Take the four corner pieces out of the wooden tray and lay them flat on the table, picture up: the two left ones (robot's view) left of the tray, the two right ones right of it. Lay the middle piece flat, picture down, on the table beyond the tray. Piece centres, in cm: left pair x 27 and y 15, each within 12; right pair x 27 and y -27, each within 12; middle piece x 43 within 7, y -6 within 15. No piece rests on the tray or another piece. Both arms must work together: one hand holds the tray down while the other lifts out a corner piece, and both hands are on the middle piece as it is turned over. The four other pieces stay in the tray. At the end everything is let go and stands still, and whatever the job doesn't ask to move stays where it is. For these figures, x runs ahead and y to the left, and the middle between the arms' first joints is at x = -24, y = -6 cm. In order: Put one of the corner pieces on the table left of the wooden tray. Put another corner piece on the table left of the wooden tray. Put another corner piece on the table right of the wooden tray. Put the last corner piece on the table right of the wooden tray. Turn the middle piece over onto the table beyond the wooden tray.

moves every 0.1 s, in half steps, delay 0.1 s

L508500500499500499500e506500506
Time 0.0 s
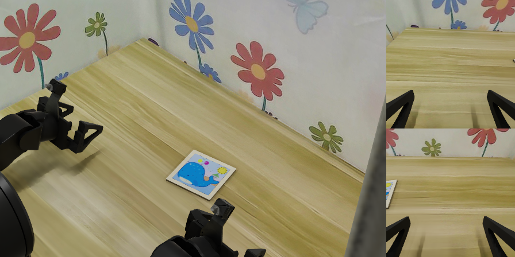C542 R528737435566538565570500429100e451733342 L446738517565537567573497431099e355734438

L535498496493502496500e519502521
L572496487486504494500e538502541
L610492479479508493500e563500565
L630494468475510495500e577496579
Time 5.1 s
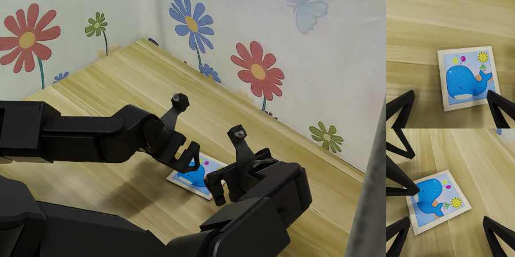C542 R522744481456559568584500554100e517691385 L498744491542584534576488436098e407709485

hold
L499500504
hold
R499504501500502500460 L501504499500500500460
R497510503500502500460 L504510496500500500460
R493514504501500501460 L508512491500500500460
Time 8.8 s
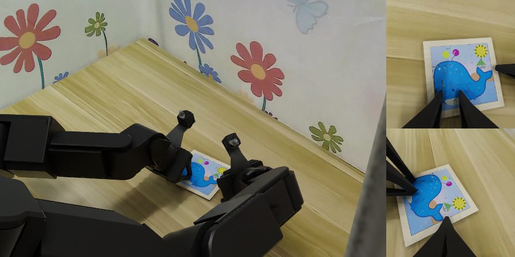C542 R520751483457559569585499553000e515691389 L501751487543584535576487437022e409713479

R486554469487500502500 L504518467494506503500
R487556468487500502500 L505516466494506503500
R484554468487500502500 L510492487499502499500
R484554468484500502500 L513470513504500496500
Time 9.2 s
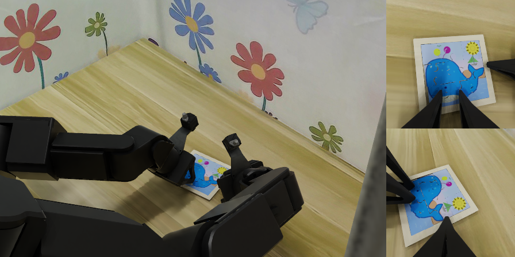C542 R520751483457558569585499553000e515691389 L503751484544584533575486436022e411713478

R484554468486500503500 L511468520506498494500
R484554468487500502500 L507466530508498494500
R486554469487500502500 L504468535508498494500
R484554468487500502500 L492474551510494499500
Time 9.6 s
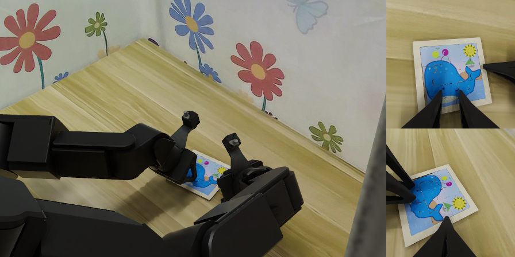C542 R520751483457559569585499553000e515691389 L504750485544584533575485436022e411712478

R484554468487500502500 L478482571511490500500e486482537
R484554468487500502500 L478490560510492501500
R484554468487500502500 L483498531506496503500
R484554468489500503500 L494502503
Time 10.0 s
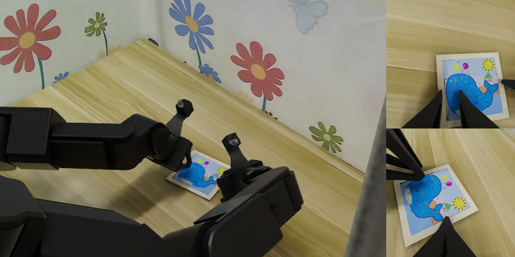C542 R520751483457559569585499553000e515691389 L500749493541583538579488440022e409710482

R484554468489500503500 L494506497501502501500
R486556466486500503500 L490506485499506501500
R486554466486500503500 L484508476497508503500
R486554466487500502500 L483506472496508501500
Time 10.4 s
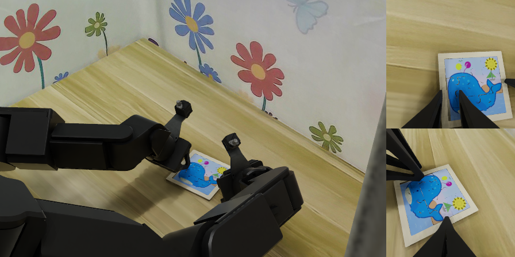C542 R519751483457559569585499553000e515691389 L499750492541583537579488440022e409711482

R487554468487500502500 L486498483499506499500
R486554466486500503500 L490500496
R486554466486500503500 L493506499
R487554468487500502500 L494512497
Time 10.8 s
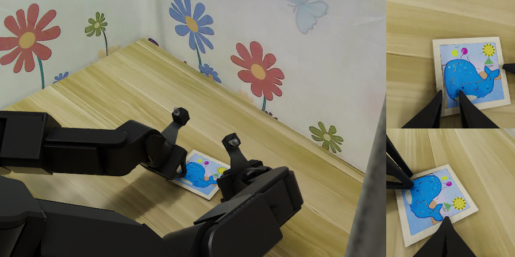C542 R519751483457559569585499553000e515691389 L498751489542584534577487438022e407712481

R487554468487500502500 L496516496
R486554466486500503500 L494516494
R486554466486500503500 L494514494
R487554468487500502500 L497512494
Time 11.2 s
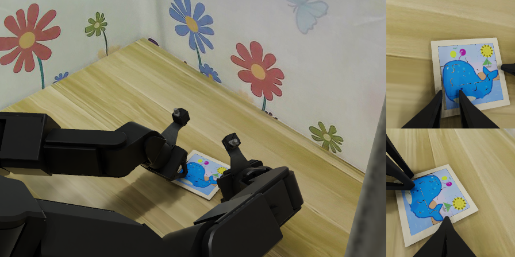C542 R519751483457559569585499553000e515691389 L499751489543583535577487437022e407713481

R487554468487500502500 L496512493
R486554466486500503500 L496512493
R486554466486500503500 L497512494
R487554468487500502500 L497512494
R487554468487500502500 L497512494
R486554466486500503500 L497512494
R486554466486500503500 L496512493
R487554468487500502500 L497512494
R487554468487500502500 L499510496
R486554466486500503500 L500510497
R486554466486500503500 L503510494
R487554468487500502500 L506510491
R487554468486500503500 L507508490
R486554466486500503500 L507508487
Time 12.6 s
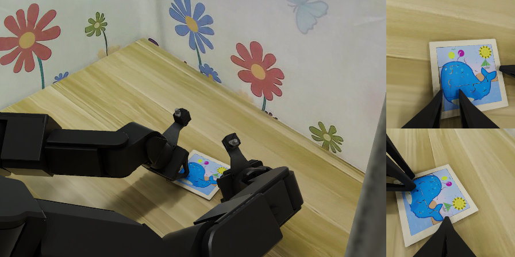C542 R519751483457559569585499553000e515691389 L499752488543583535577487438022e407713480

R487554468487500502500 L504504493
R487554468487500502500 L504502493
R486554466486500503500 L503502491
R486554466486500503500 L504502493
R487554468487500502500 L504502493
R487554468487500502500 L503502491
R486554466486500503500 L503502491
R486554466486500503500 L504502493
R487554468487500502500 L506504494507504510500
R487554468487500502500 L508504494513506518500
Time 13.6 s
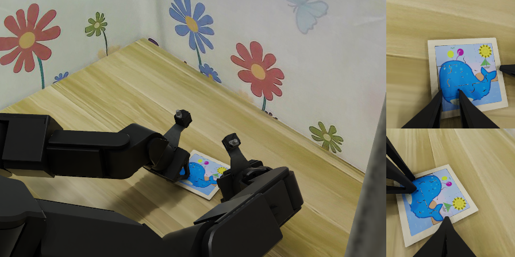C542 R519751483457559569585499553000e515691389 L500752488542584535577487438022e409712480

R486554466486500503500 L508504494519506521500
R486554466486500503500 L507500496519504521500
R487554468487500502500 L506502491519504521500
R487554468487500502500 L504500493519504521500
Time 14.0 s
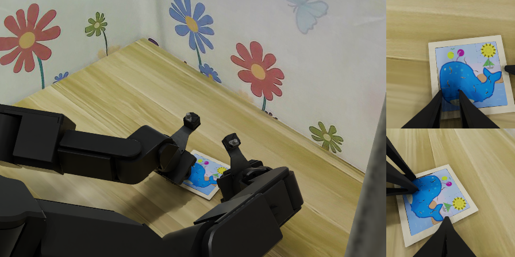C542 R519751483457559569585499553000e515691389 L500752488531585543578504437022e416707481

R486554466486500503500 L504502493514504517500
R486554466486500503500 L504504493511504511500
R487554468487500502500 L504504493507504507500
R487554468487500502500 L503506491504504504500
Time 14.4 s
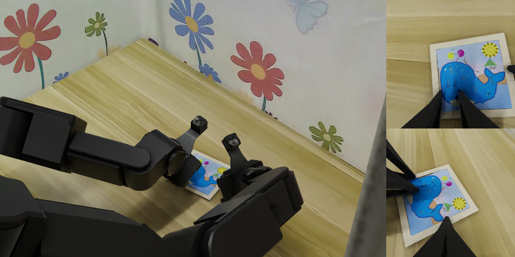C542 R519751483457559569585499553000e515691389 L500751488523583550577516438022e421703481

R486554466486500503500 L503504491503504503500
R486554466486500503500 L503504491503504503500
R487554468487500502500 L503504491
R487554468487500502500 L503504491
R486554466486500503500 L503504491
R486554466486500503500 L503504491
R487554468487500502500 L503504491
R487554468487500502500 L501504490504508504500
R486554466486500503500 L501506490504510507500
R486554466486500503500 L501506490504510507488
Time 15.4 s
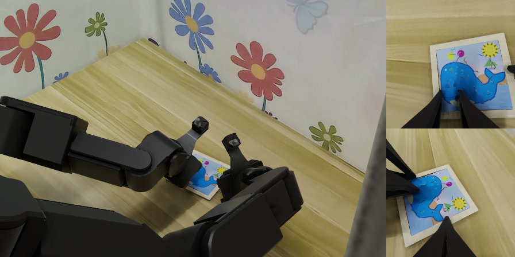C542 R519751483457559569585499553000e515691389 L500751488522583551576518438022e422702481

R487554468486500503500 L500506489504508504488
R487554468486500503500 L500506489503506503490
R487554468487500502500 L501506484500506503494
R487554468487500502500 L501506484500506503494
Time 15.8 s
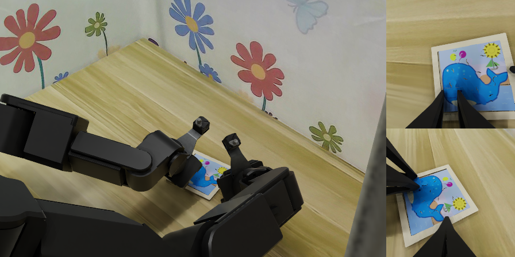C542 R520751483457558569585499553000e515691389 L500751489522582552575520437017e422702481

R486554466486500503500 L501506484500506503494
R486554466486500503500 L501506484500506503504
R487554468487500502500 L501506484501506501500
R486554466487500502500 L501506484500506503500
R486554466486500503500 L501506484500506503500
R486554466486500503500 L501506484501506501500
R487554468487500502500 L503506483501506501500
R486554466487500502500 L501506484500506503500
R486554466486500503500 L501506484500506503500
R486554466486500503500 L496506490500506503500
R486554466487500502500 L490504499500506503500
R486554466487500502500 L490504499501506501500
R486554466486500503500 L491504497500504500500
R486554466486500503500 L491502497499504499500
R487554468487500502500 L493498499497504497500
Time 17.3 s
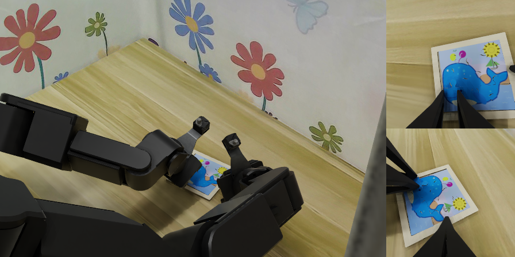C542 R520751483457558569585499553000e515691389 L500751489522583552575520436017e422702482

R486554466487500502500 L493494499494502497500
R486554466486500503500 L494486500
R484554468486500503500 L496474504
R487554468487500502500 L499476507
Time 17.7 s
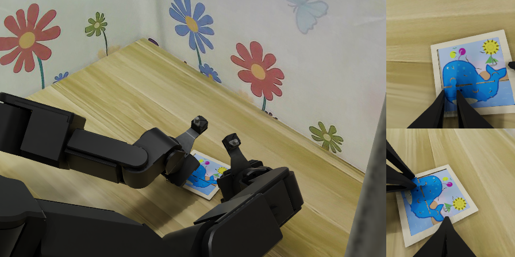C542 R519751483457558569585499553000e515691389 L499751488523584549574518435016e421702483

R487554468487500502500 L501480507
R487556468487500502500 L501486507
R487556468487500502500 L503486508
R486556466484500502500 L501488510
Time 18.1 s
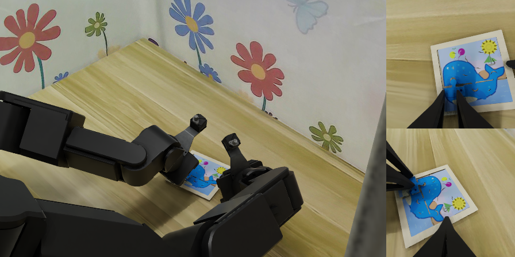C542 R519751483457558569584499554000e515691389 L499750488523585548574517435016e420701483

R488556466484500502500 L501488510
R487554468487500502500 L500488508
R488554466486500500500 L503492506
R487554468486500500500 L501496501
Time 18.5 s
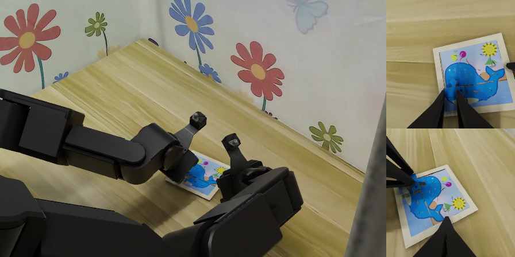C542 R519751483457558569584499553000e515691389 L499749489524584549574517435016e420701484

R487554468487500502500
R486554466487500502500
R488554466487500502500
R486554466486500503500
R487556465486500503500 L478496520496500496500
R488554466487500502500 L455492537493498490500
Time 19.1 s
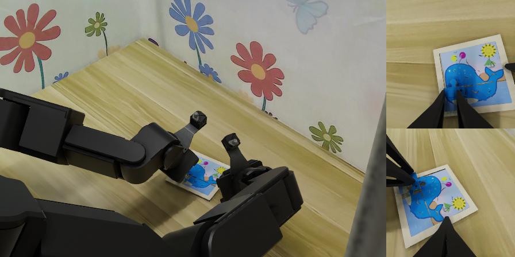C542 R519751483457558569584499554000e515691389 L499748489525584549574517434015e419701485

R488554466487500502500 L442492550490496490500
R488554466486500500500 L438510540487496493500
R488556466486500500500 L444512532489498492500
R488554466487500502500 L439514533489498492500
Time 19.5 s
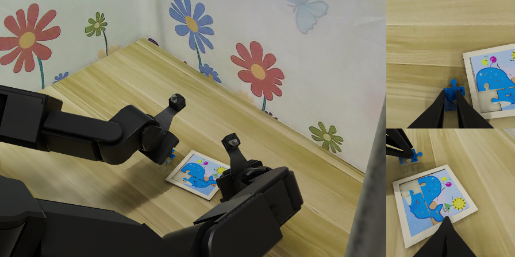C542 R519751483457558569584499554000e515691389 L489746499529584546575510435015e406702492

R487554465486500503500 L456512524491498494500
R487556465486500503500 L458520523490496493500
R488554466487500502500 L456526524487498490500
R488554466486500500500 L452528523489496494500
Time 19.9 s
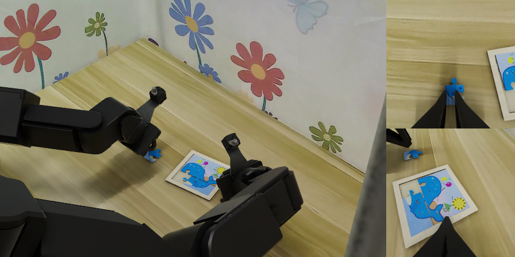C542 R519751483457558569584499554000e515691389 L481748505534584542575502434011e394705495

R488556466484500502500 L458536526491494497500
R487554468486500503500 L482534510490498493500
R488554466487500502500 L500500500500500500500
R488554466486500500500 L500500500500500500500
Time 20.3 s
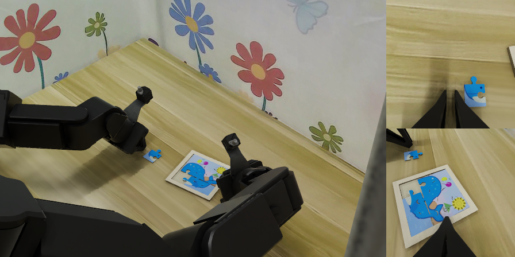C542 R519751483457558569584499554000e515691389 L475752509537584539576497435010e385708495

R488554466486500500500 L508498500
R488554466486500503500 L500504500
R488554466486500503500 L499504501
R488556466486500500500 L499504501
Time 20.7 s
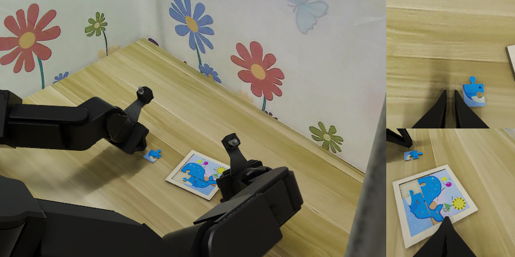C542 R519751483457558569584499554000e515691389 L476752509538584539575497434010e386708495

R488554466486500500500 L497504500
R487554468486500500500 L496504501
R487554468484500502500 L497504500
R487554468486500503500 L497506497
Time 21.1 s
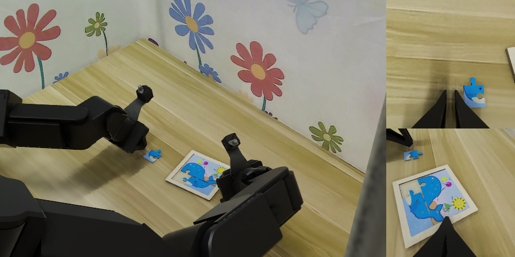C542 R519751483457558569584499554000e515691389 L476751510538583539575497434010e385708495

R488554466487500502500 L497506497
R488554466486500500500 L497506497
R488554466486500500500
R488554466487500502500
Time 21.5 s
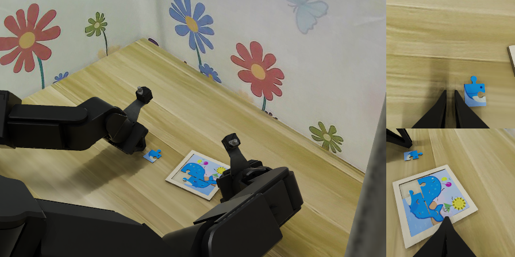C542 R519751483457558569584499554000e515691389 L476752509538584539575496434010e385708495

R488554466487500502500
R487554468486500503500
R488554466486500503500 L504488499500500500509
R488554466487500502500 L508476500500500500509
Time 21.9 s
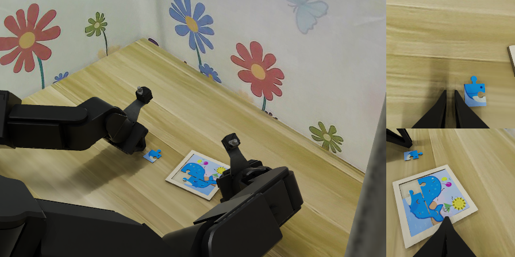C542 R519751483457558569584499554000e515691389 L476752509538584539575496435012e385708495

R488554466486500500500 L523474491501500501532
R488554466486500500500 L538474484503500500528
R488554466486500500500 L545486477504502499516
R488554466486500503500 L542498474503502503500
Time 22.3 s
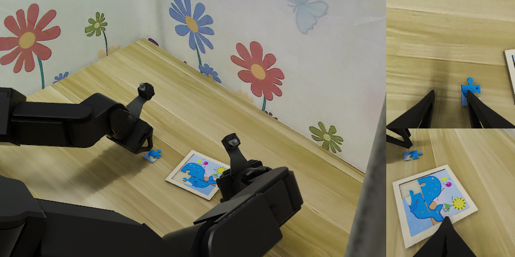C542 R519751483457558569584499554000e515691389 L478749508536585539577496436044e388707495

R486554466486500503500 L521508490
R488556466486500500500 L516504501504498504500
R488554466486500500500 L516504501
R488554466486500500500 L517504497
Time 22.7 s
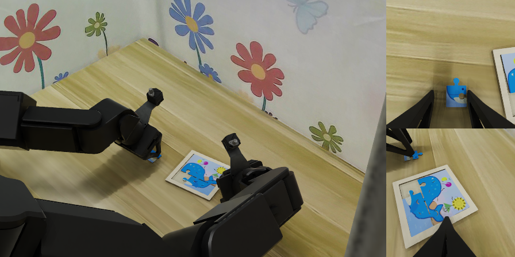C542 R519751483457558569585499553000e515691389 L481751505534585539578498437045e393708493

R488554466487500502500 L513506496
R487554465487500502500 L507508499
R487556465484500502500 L506510497
R488554466486500503500 L506512494
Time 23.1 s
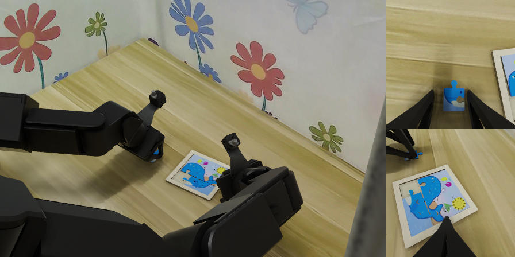C542 R519751483457558569584499554000e515691389 L483752506534585540578498437045e395708492

R488554466487500502500 L504516493
R488556466486500500500 L500516492
R488556466486500500500 L500512494
R488554466486500500500 L500512494
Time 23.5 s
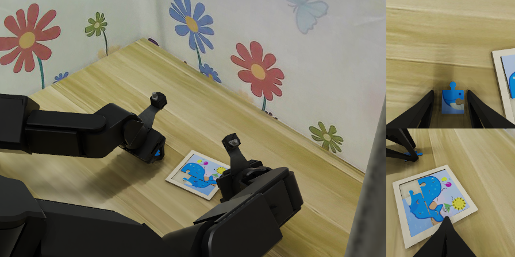C542 R519751483457558569585500553000e515691389 L483753505535584541577499437045e395708492

R487554465486500500500 L500510494
R487554465486500500500 L499510493
R487554465486500503500 L500510494
R487554465487500504500 L500510494
R488554466487500502500 L499510493
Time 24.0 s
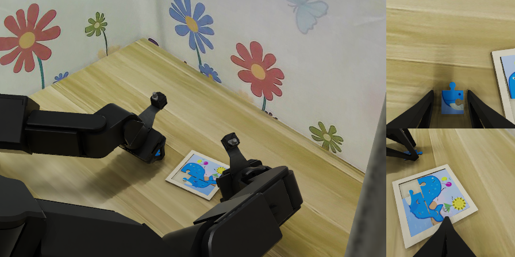C542 R519751483457559569584499554000e515691389 L483753505535584541577499437045e395708492

R488556466487500502500 L499510493
R488554466487500502500 L500510494
R488556466484500502500 L500510494500500503480
R488554466484500502500 L499510493500500503480
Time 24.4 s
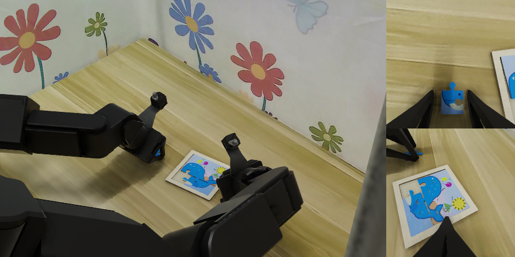C542 R519751483457558569584499554000e515691389 L483753506535584541578499437041e395708492

R488554466486500500500 L497498494499500501489
R488554466487500502500 L496486496
R488554466486500503500 L472486514
R488554466486500503500 L451488536
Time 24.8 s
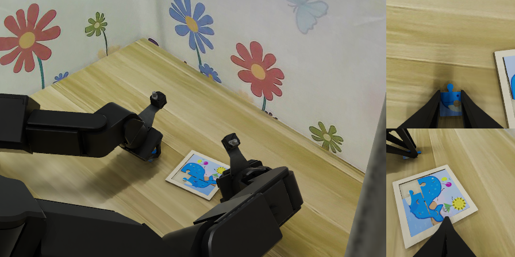C542 R519751484457558569584499554000e515691389 L483753506533585540578499438027e394708492

R488554466486500500500 L451490539
R488556466486500500500 L465498533
R488554466486500500500 L483504517
R488554466484500502500 L485504513
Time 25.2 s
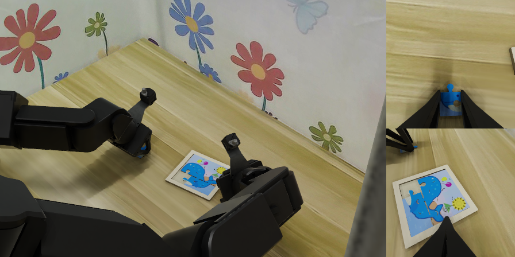C542 R519751484457558569584499554000e515691389 L477753509534585540577498437027e389708494

R487554465486500503500 L483504511
R488554466487500502500 L483504511501498501513
R488554466487500502500 L483504511501498501513
R488556466486500500500 L482504513500498503509
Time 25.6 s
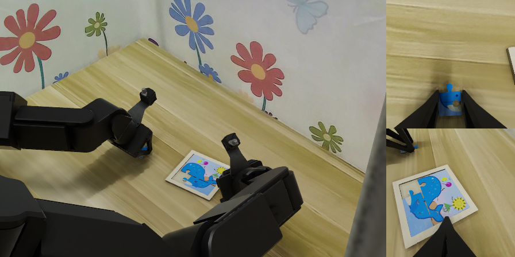C542 R519751484457558569584499554000e515691389 L478753509536585540577498436034e388708494

R488554466484500502500 L482504516
R488554466486500503500 L482504516
R488554466487500502500 L483504517
R488556466486500500500 L486478520
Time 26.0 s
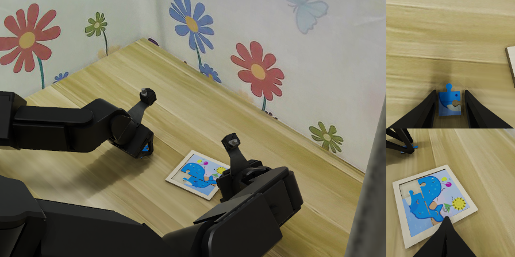C542 R519751484457558569584499554000e515691389 L478753508536584539576497435038e388708494

R488554466486500500500 L489454523
R488554466486500500500 L526444517503498497484
R487554465486500500500 L565440505504500490483
R487554465486500503500 L566448495503502489490
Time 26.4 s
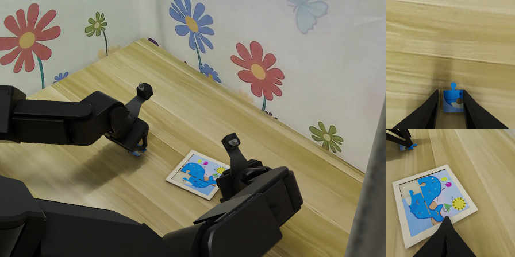C542 R519751484457558569584499554000e515691389 L476750511532587538579498438027e389706496

R488554466486500503500 L568468485501500490500
R488554466487500502500 L568482491501498493500
R488554466487500502500 L569486490
R488554466487500502500 L581476487500500492500
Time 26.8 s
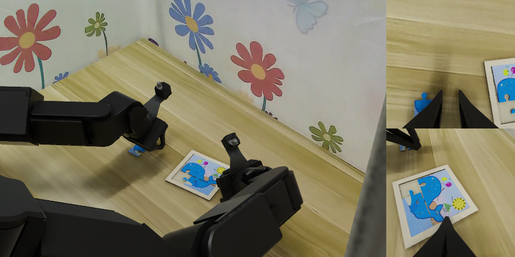C542 R519751484457558569584499554000e515691389 L488748506535586537578495438021e398706493

R488556466486500503500 L573480494500498492500
R488554466486500503500 L562486494497496494500
R488556466486500500500 L552488495
R488554466486500500500 L544486501501498493500
